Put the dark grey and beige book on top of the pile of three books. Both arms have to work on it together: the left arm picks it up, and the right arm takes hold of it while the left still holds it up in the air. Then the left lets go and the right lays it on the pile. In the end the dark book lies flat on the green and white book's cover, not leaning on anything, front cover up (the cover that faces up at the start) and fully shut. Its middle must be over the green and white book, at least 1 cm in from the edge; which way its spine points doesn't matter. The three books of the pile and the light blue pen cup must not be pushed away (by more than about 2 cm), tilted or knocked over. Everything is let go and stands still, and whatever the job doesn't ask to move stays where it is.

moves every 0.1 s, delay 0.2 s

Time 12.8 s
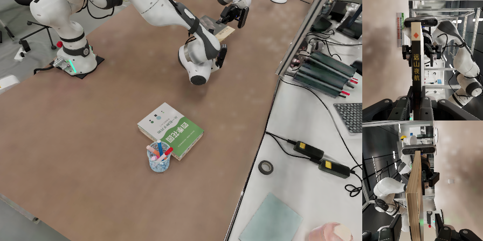C555 R551666510523502597498600499055e446587457 L561667535441500419501400500013e553592669

R498501499
hold
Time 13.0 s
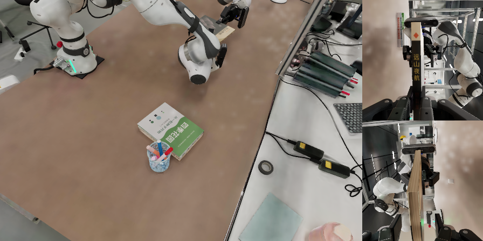C555 R551666510523502597498600498055e446587457 L561668535441500419501400500013e553592669

hold
hold
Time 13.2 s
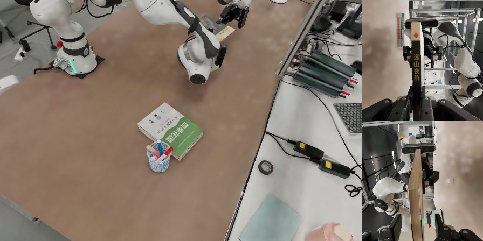C555 R550666510523502597498600498055e446587457 L561668535441500419501400500013e553592669

hold
hold
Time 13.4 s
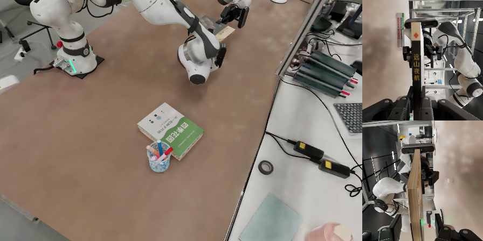C555 R550667510524502597498600498055e446587457 L561668535441500419501400500013e553592669

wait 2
R500499500500500499460
R500499500500500499460
